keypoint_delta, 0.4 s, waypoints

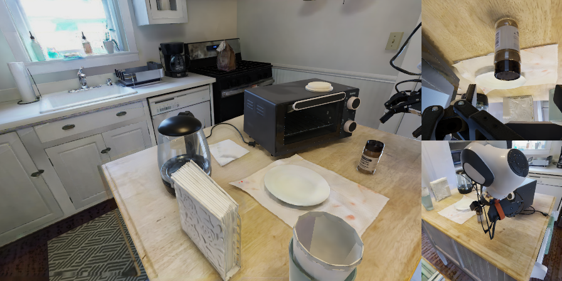R 514 281 529, -70 70 -15, 24 3 -97, 88. Camera 422, -3 48 88, 100 6 0

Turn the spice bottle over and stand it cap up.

R502488505504505490503498499
